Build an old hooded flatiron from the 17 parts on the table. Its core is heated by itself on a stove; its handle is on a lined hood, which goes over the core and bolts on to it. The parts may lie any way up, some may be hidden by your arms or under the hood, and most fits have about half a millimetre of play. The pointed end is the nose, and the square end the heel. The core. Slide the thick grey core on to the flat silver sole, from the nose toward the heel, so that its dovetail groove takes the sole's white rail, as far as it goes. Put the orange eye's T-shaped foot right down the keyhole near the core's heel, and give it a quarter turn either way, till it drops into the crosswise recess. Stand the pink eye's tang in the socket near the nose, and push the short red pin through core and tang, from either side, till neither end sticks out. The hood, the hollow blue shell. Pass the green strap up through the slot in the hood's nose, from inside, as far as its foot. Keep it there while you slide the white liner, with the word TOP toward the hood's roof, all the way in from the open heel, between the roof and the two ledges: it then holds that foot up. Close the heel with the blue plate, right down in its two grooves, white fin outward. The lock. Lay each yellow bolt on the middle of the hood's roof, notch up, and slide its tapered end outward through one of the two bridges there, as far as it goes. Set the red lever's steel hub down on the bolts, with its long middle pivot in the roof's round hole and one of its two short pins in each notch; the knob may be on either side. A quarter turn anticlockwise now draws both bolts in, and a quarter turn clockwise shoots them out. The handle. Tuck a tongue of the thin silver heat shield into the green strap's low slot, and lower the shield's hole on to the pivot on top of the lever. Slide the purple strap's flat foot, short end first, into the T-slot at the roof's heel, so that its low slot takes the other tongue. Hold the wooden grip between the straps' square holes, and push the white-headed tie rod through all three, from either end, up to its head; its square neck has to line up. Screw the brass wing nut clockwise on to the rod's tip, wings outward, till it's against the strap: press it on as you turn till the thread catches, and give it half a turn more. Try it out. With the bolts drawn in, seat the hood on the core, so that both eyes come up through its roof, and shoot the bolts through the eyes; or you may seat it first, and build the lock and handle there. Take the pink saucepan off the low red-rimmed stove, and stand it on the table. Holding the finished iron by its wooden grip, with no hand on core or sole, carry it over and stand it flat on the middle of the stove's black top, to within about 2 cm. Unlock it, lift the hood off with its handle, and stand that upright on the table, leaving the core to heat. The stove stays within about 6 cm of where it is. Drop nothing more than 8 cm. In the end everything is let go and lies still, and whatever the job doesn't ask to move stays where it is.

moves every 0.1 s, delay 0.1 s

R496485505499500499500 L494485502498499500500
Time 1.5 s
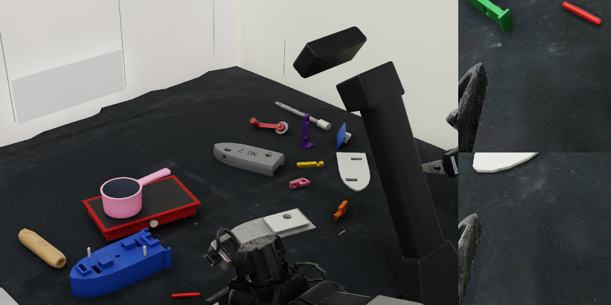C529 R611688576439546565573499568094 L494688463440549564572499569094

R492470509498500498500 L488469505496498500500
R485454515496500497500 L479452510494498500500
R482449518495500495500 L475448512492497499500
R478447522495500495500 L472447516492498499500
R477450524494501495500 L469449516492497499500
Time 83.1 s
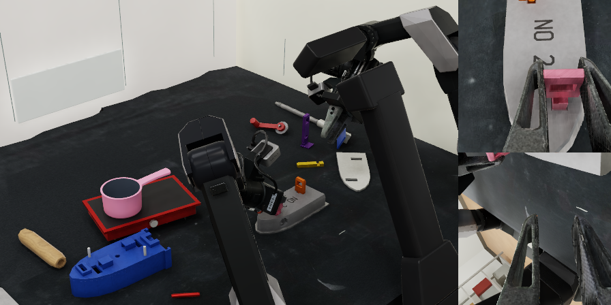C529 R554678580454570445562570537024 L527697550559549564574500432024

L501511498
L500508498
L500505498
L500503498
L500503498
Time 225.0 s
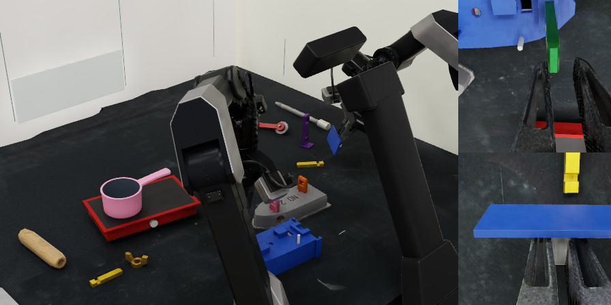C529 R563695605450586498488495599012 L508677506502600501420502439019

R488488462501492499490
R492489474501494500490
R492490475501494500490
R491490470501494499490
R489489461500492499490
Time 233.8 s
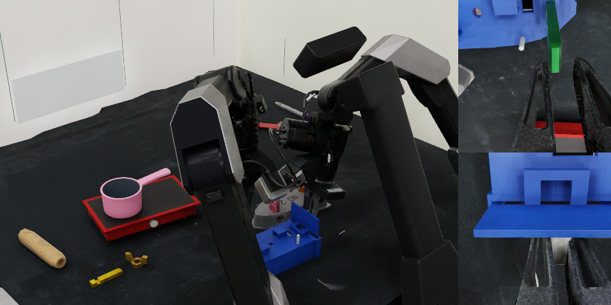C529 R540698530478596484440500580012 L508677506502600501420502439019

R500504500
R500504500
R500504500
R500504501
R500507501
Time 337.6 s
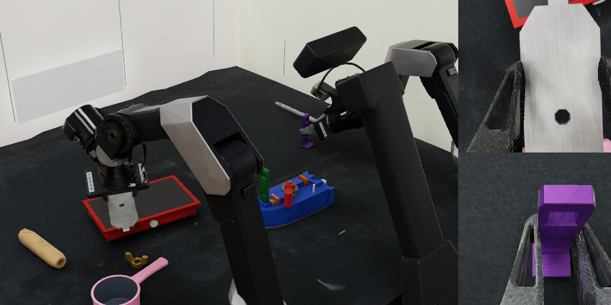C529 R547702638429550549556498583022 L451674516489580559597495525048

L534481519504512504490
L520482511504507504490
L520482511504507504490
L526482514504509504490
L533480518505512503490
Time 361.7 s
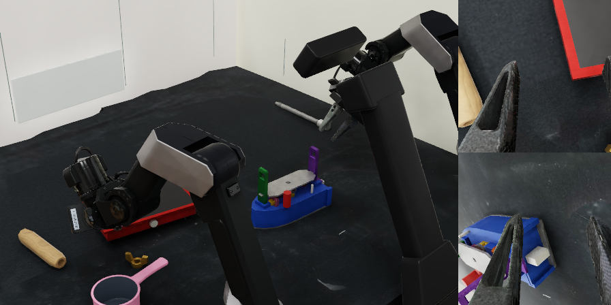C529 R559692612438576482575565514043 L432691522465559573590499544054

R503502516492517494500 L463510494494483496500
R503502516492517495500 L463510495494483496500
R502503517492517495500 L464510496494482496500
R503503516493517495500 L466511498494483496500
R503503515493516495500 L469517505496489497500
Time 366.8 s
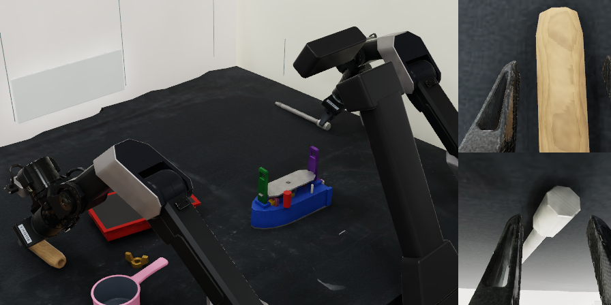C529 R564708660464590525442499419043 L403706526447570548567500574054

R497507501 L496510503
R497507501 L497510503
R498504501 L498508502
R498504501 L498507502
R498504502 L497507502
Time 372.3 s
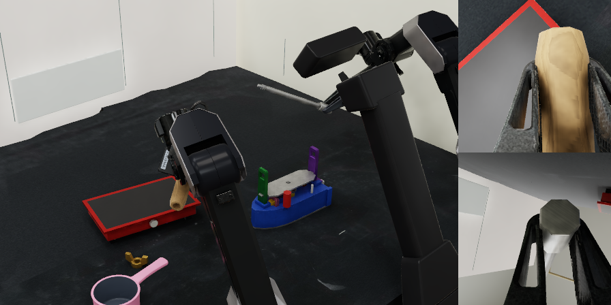C529 R558683630419558494523523406020 L480680550487556582595531493030

R501487489505491505490 L534478511504511505490
R501489493503495504490 L521481507504507504490
R501489493503495504490 L521481508505507503490
R501488490504492505490 L525480510505508505490
R500487487504490505490 L533478513505510505490
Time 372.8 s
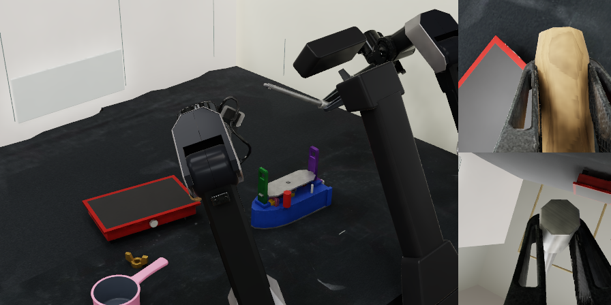C529 R557680625417554487534530411020 L494677553497555583590537479030

R500490493503494503490 L521482509504506503490
R499489493503494504490 L521484509503507503490
R499489490503491505490 L526483510503509504490
R499488488503490505490 L533480513504510504490
R500492493502494504490 L520484509504506503490
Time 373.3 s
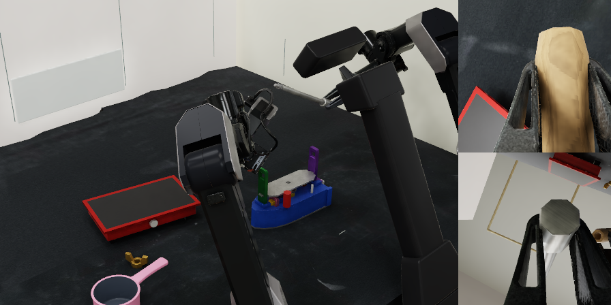C529 R557675619416549476545538419020 L509672557508554584583543464030

R499493493502494504490 L521486510504507502490
R499491490503492504490 L527486511504509504490
R499488488503491505490 L534484513504510504490
R499491492502494504490 L522487509503506502490
R499496498 L521489510503506502490
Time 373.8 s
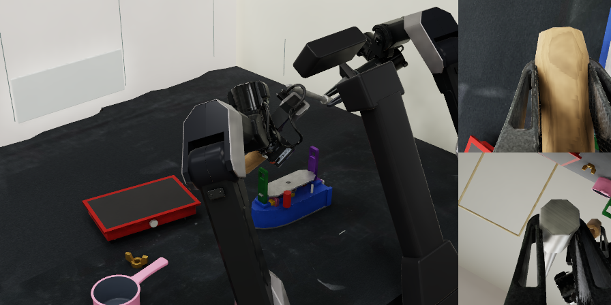C529 R556671614416544467553547429020 L525670561519554582572549451030

L524490510504508504490
L527489511504508503490
L521491509503506502490
L511490507503503501490
L505493508503502500490
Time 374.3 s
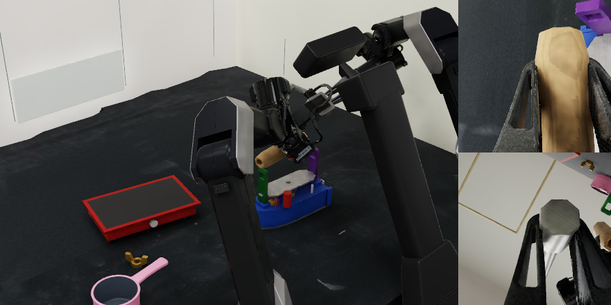C529 R556671614416543466553546429020 L537670564527554580562553443030

L503496509503502501490
L504497509503502501490
L503496508503502500490
L501494508504502499490
L500494508504501499490
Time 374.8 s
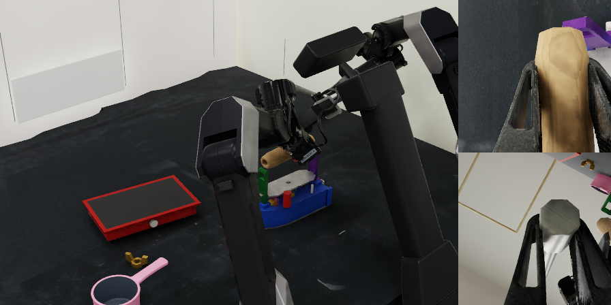C529 R556671614416543466553547429020 L540673567530555578558555439030

L500494508503500500490
L500494508503501500490
L498491506504500500490
L496490504503499499490
L495489503503498499490
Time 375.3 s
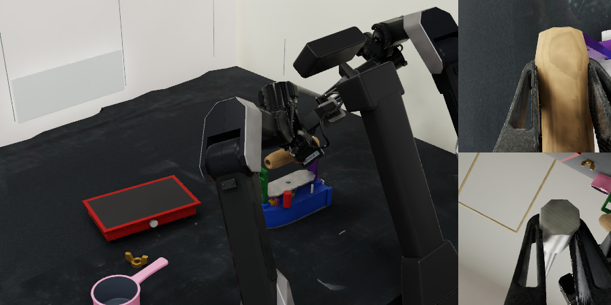C529 R556671614416543466553547429020 L542675568532555577555556438030

L495489503503498499490
L495489503503498499490
L495489503504499499490
L496490503503499499490
L497493501
L498495500
L499496500
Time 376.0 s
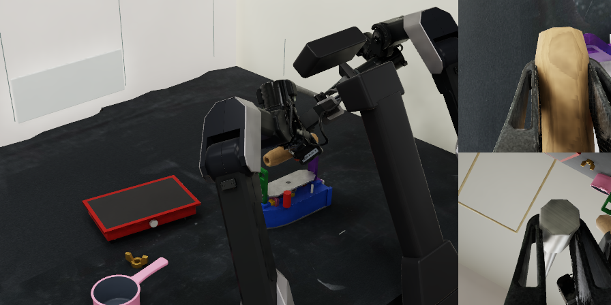C529 R556671614416543466553547429020 L541673569532553579556557439030

hold
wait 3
L500502500
L500505500
L500507499
L500509498
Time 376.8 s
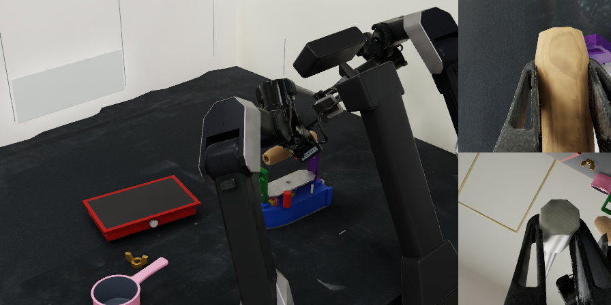C529 R556671614416543466553547429020 L541673569531552579556557440030

L500508498
L500505498
L499504499
L499503499
L499503499
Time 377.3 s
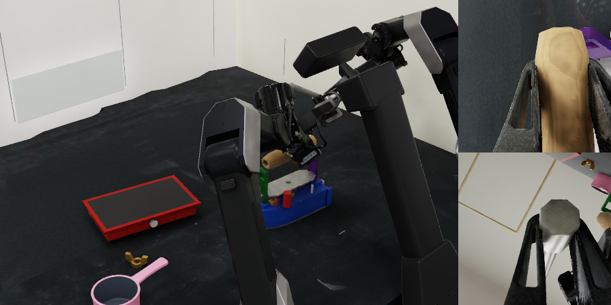C529 R556671614416543466553547429020 L540674569531552579557557440030

L500502499
L501502499
L500502499
L500502499
hold
hold
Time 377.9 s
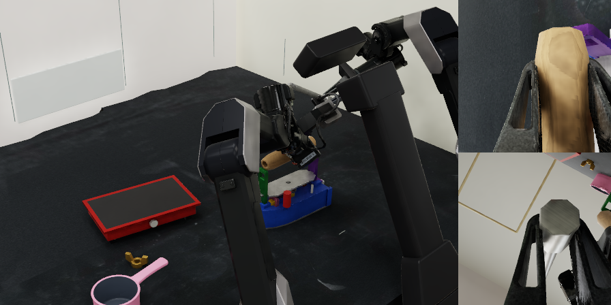C529 R556671614416543466553547429020 L540675569532553579556557440030

hold
L501503499
L501506499498501501490
L501506499
L500506500
L500505502500499501490
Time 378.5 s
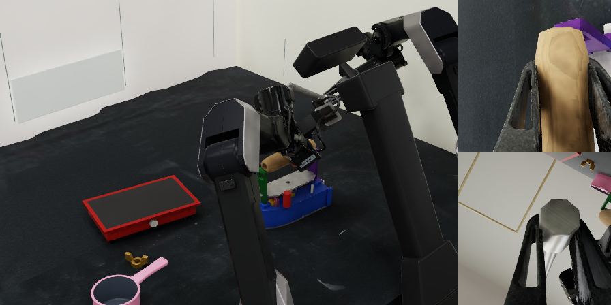C529 R556671614416543466553547429020 L540676568532554578555556438030

L500507502499499502490
L502511501
L503510500
L502511500498500501490
L501511500498500502490
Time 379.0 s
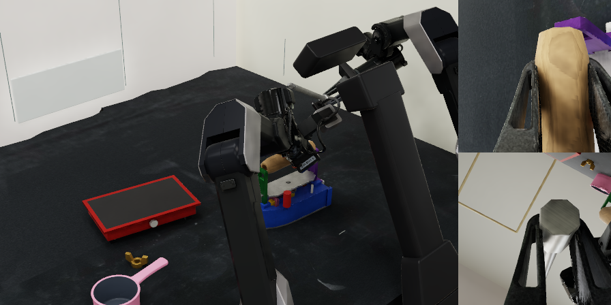C529 R556671614416543466553547429020 L540677569531554578555557439030

L501510500
L501510500
L501510501498500501490
L501510500
L502510500
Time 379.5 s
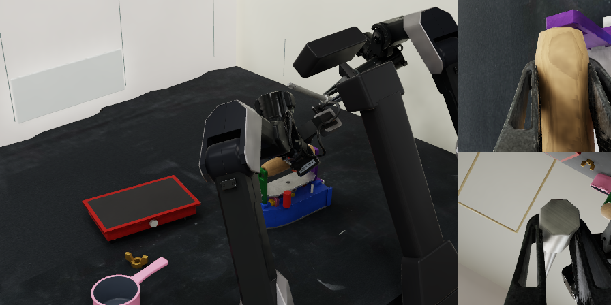C529 R556671614416543466553547429020 L540680569530555578554557438030

L502508500
L502507500
L502505500
L501504500
L501504500
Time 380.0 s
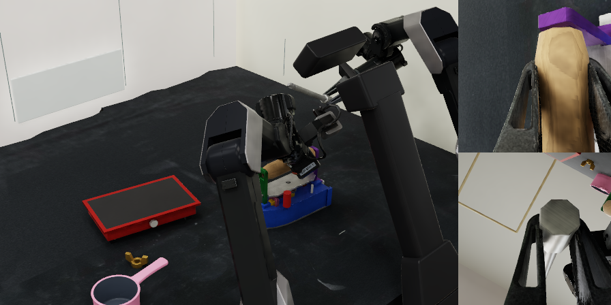C529 R556671614416543466553547429020 L540682569530556577554557438030

L501504500
L501503500
L500502500
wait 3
R511504499501501495490 L501500500
R521508498503503490490 L502500500
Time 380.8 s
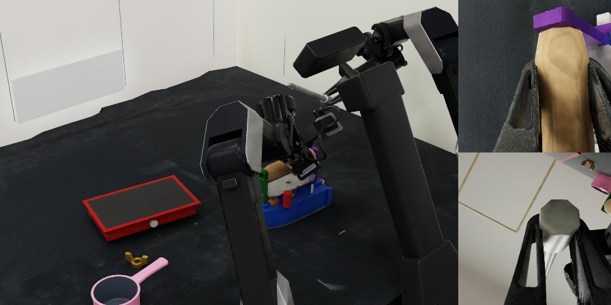C529 R557671613417545466554546430020 L541682569530556577554557438030

R530511498504505485490
R535510496506505484490
R523505496503504490490
R523505495503504489490
R530509495505504485490
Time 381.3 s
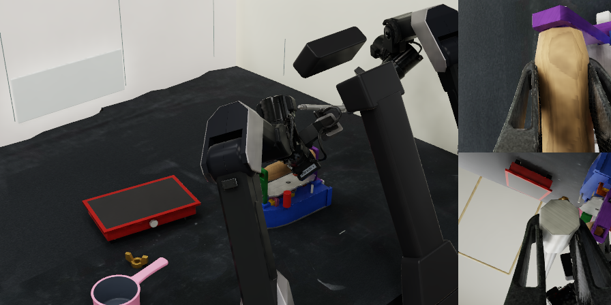C529 R569676612427563474558538428020 L541683569529557577554557438030

R523505496503503490490
R519504496503503491490
R521507496504503489490
R521506496504503490490
R513502497503502494490
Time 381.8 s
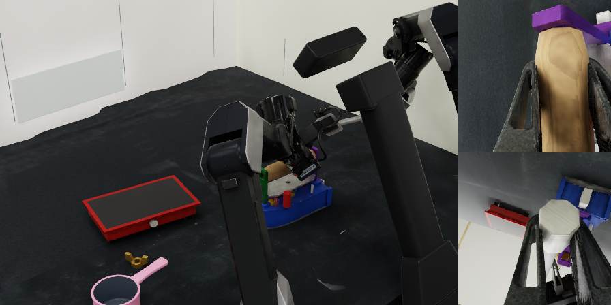C529 R581680610440578481562530427020 L541683569529557577554557438030

R509503495502501496490
R507505492502501496490
R507505491502501496490
R505503492502501497490
R504502493
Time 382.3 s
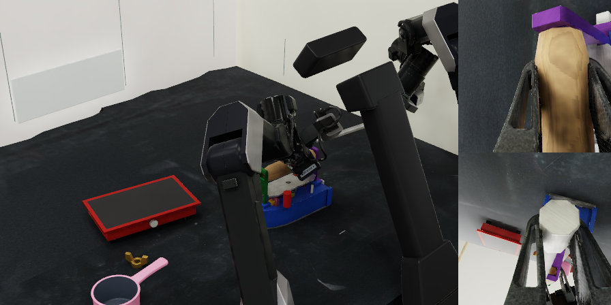C529 R585682608446583485562527426020 L541683569529557577554557438030

R503503492501500498490
R504504493501500497490
R503502494
R501501496
R500500498
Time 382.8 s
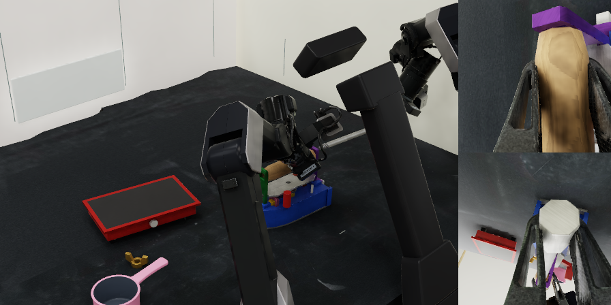C529 R586684606448585487562526426020 L541683569529557577554557438030

hold
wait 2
R500500497
R499500496500500499490
R498499496
R498499497
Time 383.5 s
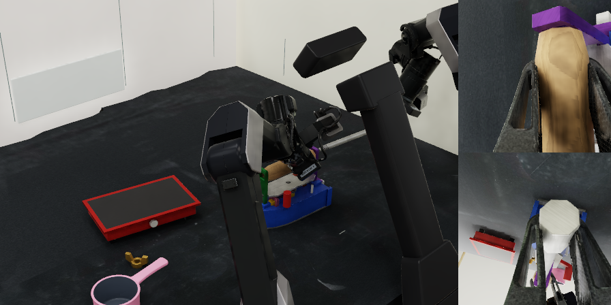C529 R586684604449585487562525426020 L541683569529557577554557438030

R498499497
R498500497500501500490
R497499497
R497500497
R496500497
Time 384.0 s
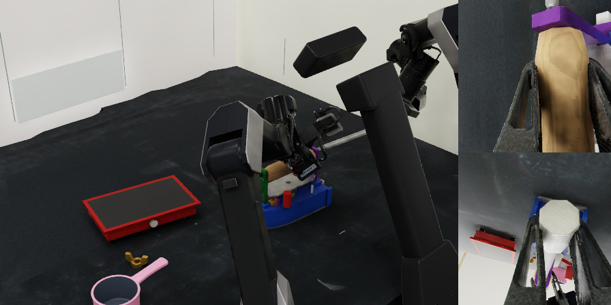C529 R585683603449585487561525425020 L541683569529557577554557438030

R496500496
R496499496
R497499497
R497499498
R498499498
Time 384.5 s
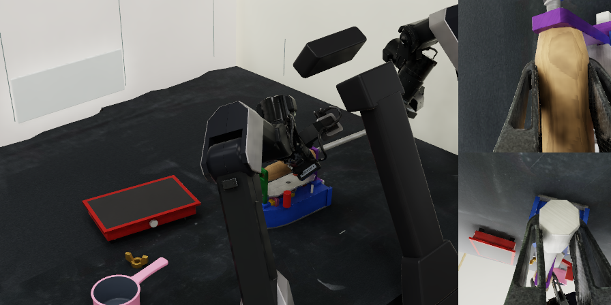C529 R583684602450585487562525425020 L541683569529557577554557438030

hold
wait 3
R499499499500499499490
R498499500
hold
hold
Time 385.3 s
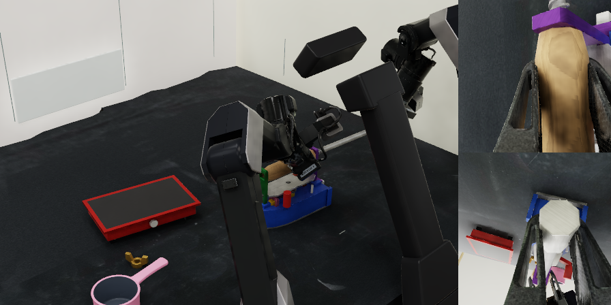C529 R583683601450586487562525426020 L541683569529557577554557438030

R499500501501500499490
hold
hold
hold
hold
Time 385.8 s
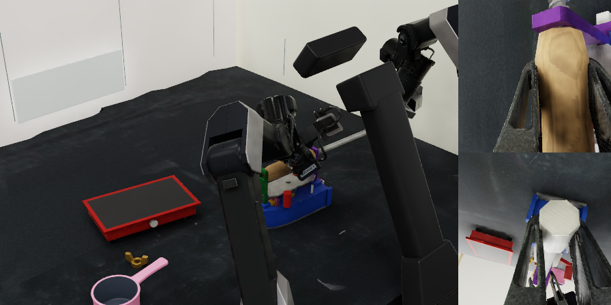C529 R583683601451586487563524426020 L541683569529557577554557438030

hold
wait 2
R500501499
R499501498
R499501497
R498501497
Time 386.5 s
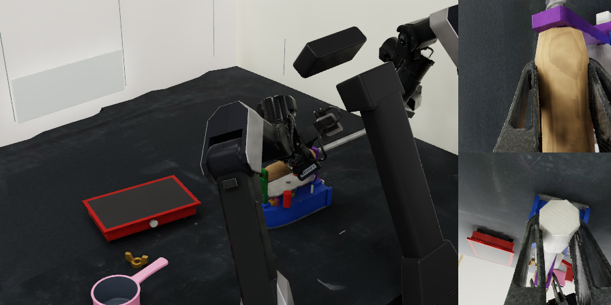C529 R582683602451586488563526426020 L541683569529557577554557438030

R498502497
R498501496
R498501496
R498501496
R497501496
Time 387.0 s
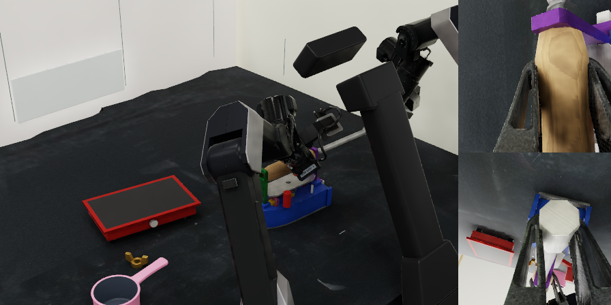C529 R581683600451586488563525426020 L541683569529557577554557438030

R497501496
R497501497
R498501497
R497501496
R496500495
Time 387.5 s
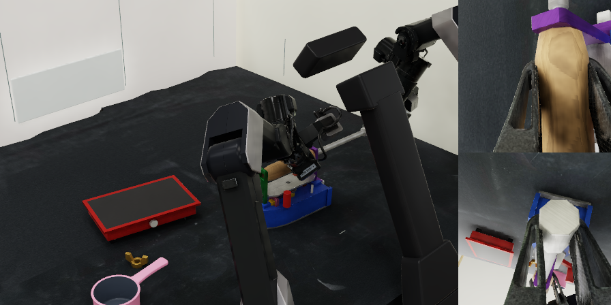C529 R580683600451587489562526426020 L540683569529557577554557438030

R496500494
R495500493
R494500492
R495500494
R496500494
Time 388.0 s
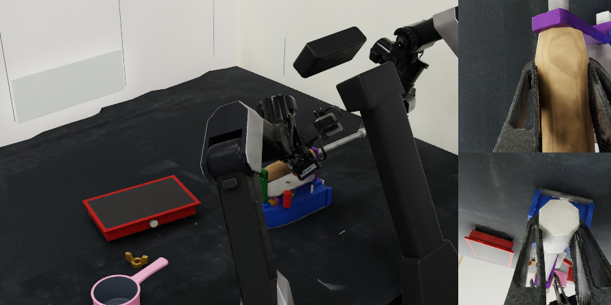C529 R578684598451586488562525426020 L541683569529557577554557438030

R496500494
R496500494
R495500494
R497500496
R499500498
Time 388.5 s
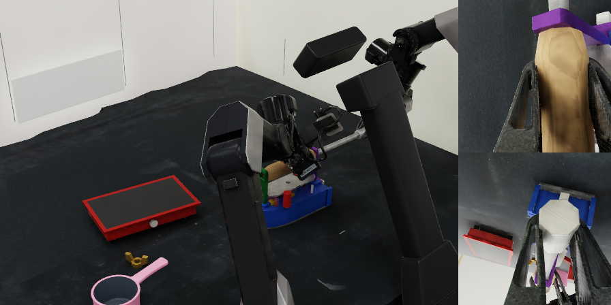C529 R576683596451586488562525426020 L541683569529557577554557438030

hold
R500500498
R500500498
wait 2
R498500497498500499490
R496501495497500498490
R496501495497500497490
R495501494496500497490
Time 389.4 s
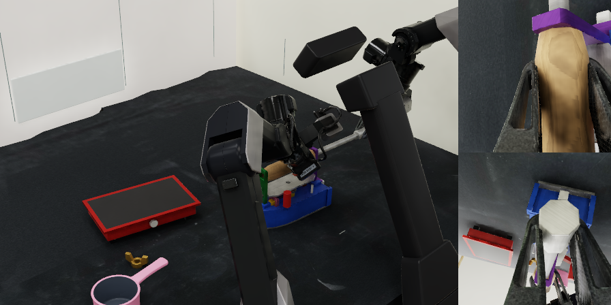C529 R575683596452587488562524425020 L540683569529557577554557438030

R493502493496500497490
R500500500500500500490
R500500500500500500490
L502501501
hold
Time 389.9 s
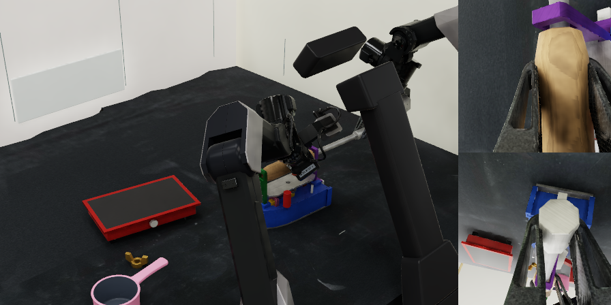C529 R575683595455589488562521424020 L540683569529557577554557438030

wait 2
R500501500
R500501501
R501501501499499500490
R501501502
R500501502
R501501502
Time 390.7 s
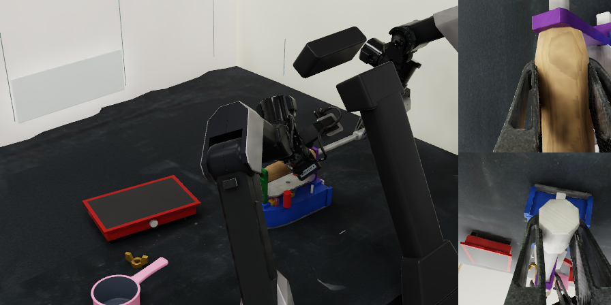C529 R575684595455589487562520424020 L541683569529556577554557438030

R501500502
R500500502
R500501502
R501500502
hold
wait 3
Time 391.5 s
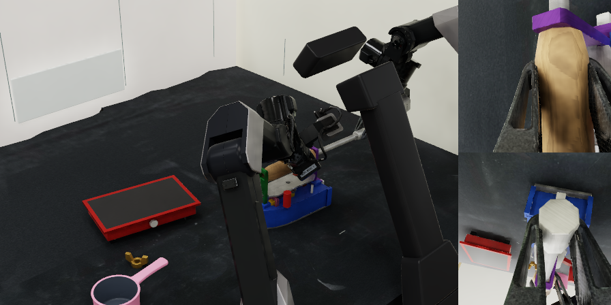C529 R575684595455588486563520425020 L541683569529556577554557438030

L499499500500500500508
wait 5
R499500500500500501490
R497500498
R497501497
R497501498
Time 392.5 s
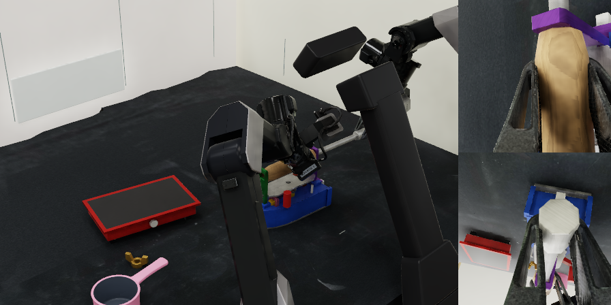C529 R575684595455588486563520425020 L541683569529557577554557438030

R496500498
R496500498
R495500497
R495500496
R494500495
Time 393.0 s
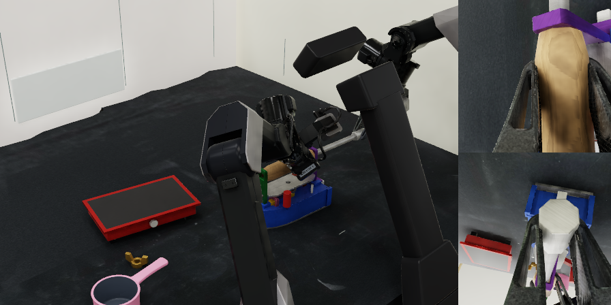C529 R574684595456589488562520424020 L540683569529557577554557438030

R493500494
R500500500500500500490
R500500500
hold
R499501498
